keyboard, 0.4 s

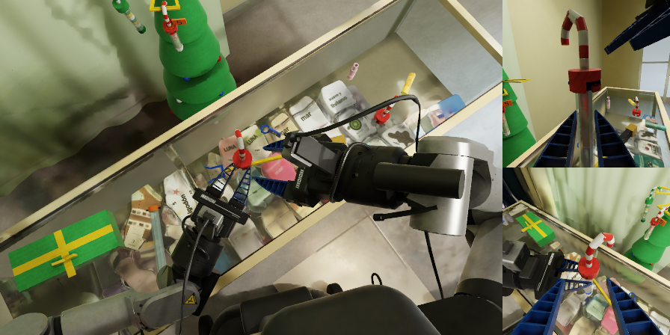R 27 620 168, -78 57 25, 31 1 95, 55. L -19 709 185, 47 -17 87, 88 0 -48, 22. Camera 910, 0 97 25, 100 0 0

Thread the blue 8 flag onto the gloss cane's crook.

R> d14 r12 s4 L> x22
